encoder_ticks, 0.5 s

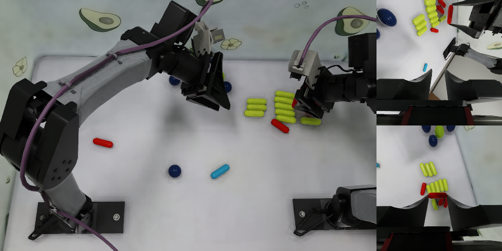R joints 4 73 47 -37 -33 -57, 270 -226 97, 33 56 -76, 91 -41 10, 51. L joints -35 103 77 -34 48 -29, 234 -25 151, -17 -80 -58, -25 -54 81, 35. Camera -52 54 819, 33 -1 -94, -1 -100 0
2091,2883,2578,1624,1677,1403,51,1649,3225,2919,1662,2597,1717,35

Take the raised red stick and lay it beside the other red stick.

2306,2725,2275,2210,1540,1836,11,1612,3273,2905,1778,2626,1621,35
